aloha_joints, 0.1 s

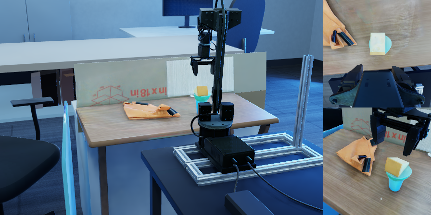R joints -15 -6 18 1 78 -11, 252 -72 163, -1 1 -100, -10 -100 -1, 55. Camera -905 444 458, 90 -29 -32, -30 -95 0
[-0.261, -0.103, 0.321, 0.012, 1.364, -0.192, 0.98]

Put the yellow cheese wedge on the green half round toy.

done
